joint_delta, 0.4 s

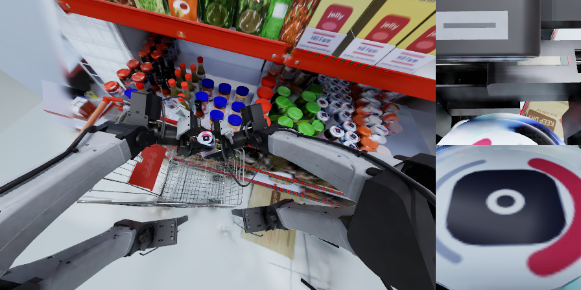R joints 14 85 43 -14 -65 -53, 255 -8 146, 1 94 -35, 100 -1 0, 77. L joints -17 81 52 -23 63 49, 256 -6 198, 0 -94 -35, -100 0 0, 56. Camera 57 1 555, 44 -10 -89, -12 -99 6

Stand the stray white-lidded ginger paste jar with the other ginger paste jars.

R500500500500500501491 L500500500500500500459
